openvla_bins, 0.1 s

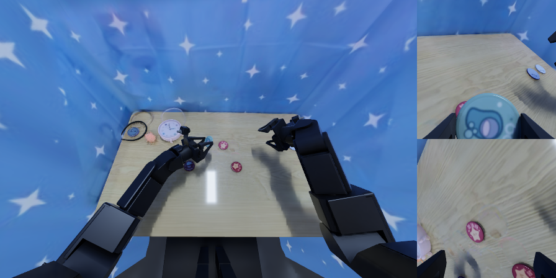R 237 -13 558, -42 4 91, 59 78 24, 66. L -6 11 556, 78 -39 49, 62 35 -70, 48. Base. Camera 613, 1 -50 -87

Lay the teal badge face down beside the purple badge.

118 126 121 129 113 133 177 132 123 124 133 140 124 11 128 128 128
